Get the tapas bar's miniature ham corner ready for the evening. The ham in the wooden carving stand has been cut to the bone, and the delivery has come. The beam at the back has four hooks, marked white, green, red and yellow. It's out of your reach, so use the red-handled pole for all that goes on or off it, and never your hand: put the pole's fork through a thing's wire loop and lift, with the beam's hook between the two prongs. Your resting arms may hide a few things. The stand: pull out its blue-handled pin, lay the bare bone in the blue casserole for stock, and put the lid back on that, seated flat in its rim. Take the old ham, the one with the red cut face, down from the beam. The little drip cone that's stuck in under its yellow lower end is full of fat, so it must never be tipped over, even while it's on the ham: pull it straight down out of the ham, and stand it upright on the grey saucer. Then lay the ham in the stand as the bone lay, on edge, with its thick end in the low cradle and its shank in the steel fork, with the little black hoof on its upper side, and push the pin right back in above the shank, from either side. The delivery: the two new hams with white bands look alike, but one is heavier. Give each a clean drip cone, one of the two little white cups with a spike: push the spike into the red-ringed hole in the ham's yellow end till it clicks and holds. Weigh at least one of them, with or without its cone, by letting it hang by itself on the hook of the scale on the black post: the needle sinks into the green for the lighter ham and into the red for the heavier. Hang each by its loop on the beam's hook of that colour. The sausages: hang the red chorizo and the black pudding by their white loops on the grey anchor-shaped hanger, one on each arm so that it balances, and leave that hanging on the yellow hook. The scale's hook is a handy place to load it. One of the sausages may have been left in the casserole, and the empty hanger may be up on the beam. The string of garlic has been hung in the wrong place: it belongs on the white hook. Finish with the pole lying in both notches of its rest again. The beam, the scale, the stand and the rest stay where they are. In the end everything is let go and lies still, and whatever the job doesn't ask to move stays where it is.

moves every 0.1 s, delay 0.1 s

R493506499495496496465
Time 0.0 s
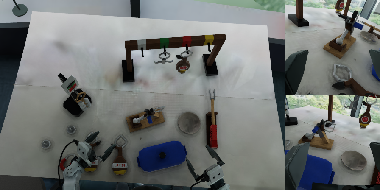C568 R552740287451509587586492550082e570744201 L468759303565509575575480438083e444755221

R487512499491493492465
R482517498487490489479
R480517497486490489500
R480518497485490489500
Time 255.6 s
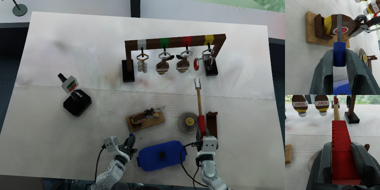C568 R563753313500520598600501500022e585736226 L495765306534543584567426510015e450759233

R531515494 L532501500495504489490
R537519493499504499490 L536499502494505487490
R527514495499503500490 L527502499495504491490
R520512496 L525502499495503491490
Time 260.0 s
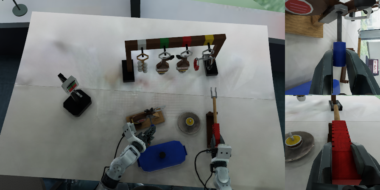C568 R580768309505519598600501495022e582741221 L516763315554541573547413514015e466762246

R498512501501501499490
R498511500 L498499500500499501490
R498509501 L498500500
R498508501 L498500500
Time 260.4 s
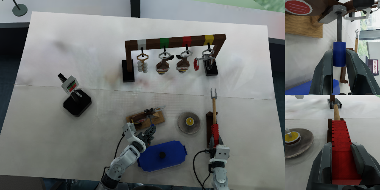C568 R580771309506518598600501493022e580743222 L515763315554541573547413514015e466762246

R498508501 Le507502496
R498509500 L499500500500499500490e508502496
R498509500 L497500500
R498506500 L497501500
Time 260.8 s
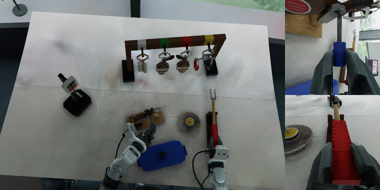C568 R580774309506518598600501493022e579745222 L516762314554541574547413515015e468762245

R498504500
R498502500
R498502501
R498502501
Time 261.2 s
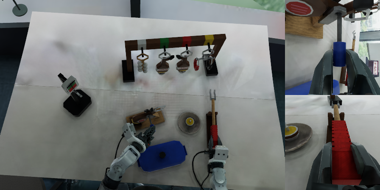C568 R580775309506518598600501494022e579745222 L515763314553541574547413515015e467762245

R498501501
R498501500
hold
hold
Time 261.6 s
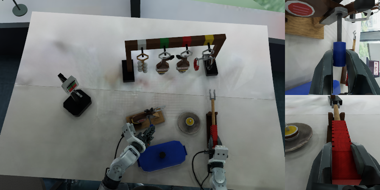C568 R580775309506518598600500494022e579746223 L515763315553542574548413515015e467762245

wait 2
L499499501
L499499503501499501490
L499499504
L499499504
L499499505
